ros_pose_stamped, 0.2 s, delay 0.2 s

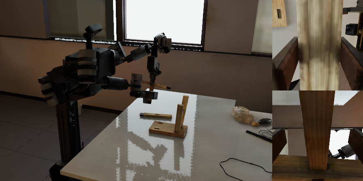R 451 -69 271, -1 94 -34, -100 0 1, 64. L 450 -22 323, 12 -54 -83, -1 -84 54, 35. Camera 948 -1676 910, -32 88 -34, 94 34 0
right_pose: {position: {x: 0.4515, y: -0.0694, z: 0.2712}, orientation: {x: -0.580, y: 0.579, z: 0.407, w: 0.403}}
right_gripper: {position: 0.0635}
left_pose: {position: {x: 0.4503, y: -0.0216, z: 0.3225}, orientation: {x: 0.958, y: 0.012, z: 0.058, w: 0.282}}
left_gripper: {position: 0.0348}

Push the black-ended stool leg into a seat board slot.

right_pose: {position: {x: 0.4515, y: -0.0708, z: 0.2714}, orientation: {x: -0.580, y: 0.579, z: 0.407, w: 0.403}}
right_gripper: {position: 0.0738}
left_pose: {position: {x: 0.4502, y: -0.0214, z: 0.3225}, orientation: {x: 0.958, y: 0.012, z: 0.057, w: 0.282}}
left_gripper: {position: 0.0000}
